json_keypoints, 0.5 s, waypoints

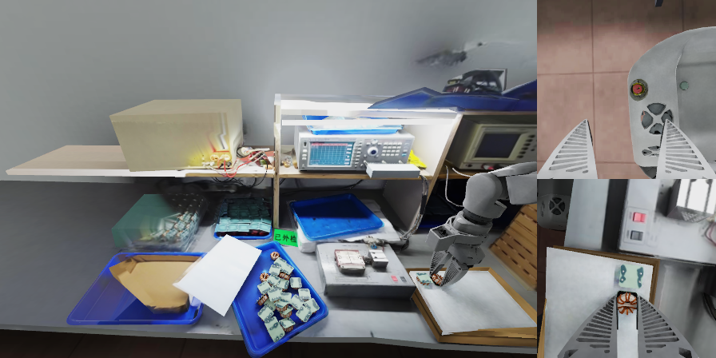R 484 -509 71, 0 -1 -100, 99 12 0, 32. L 88 273 -229, 10 5 -99, -7 -100 -6, 119. Base. Camera 47 25 675, 87 0 -49, 0 -100 0
{"right": {"points": [484.2, -508.7, 191.5, 458.3, -512.6, 71.5, 509.9, -506.4, 71.4]}, "left": {"points": [75.8, 266.3, -110.2, 83.1, 203.7, -233.7, 92.5, 342.0, -225.2]}, "base": [0.0, 0.0, 0.000]}

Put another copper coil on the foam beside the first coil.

{"right": {"points": [485.2, -508.1, 190.6, 463.5, -510.7, 70.6, 506.7, -505.7, 70.6]}, "left": {"points": [75.7, 266.3, -110.3, 83.1, 203.5, -233.6, 92.5, 341.8, -225.3]}, "base": [0.0, -0.1, 0.000]}
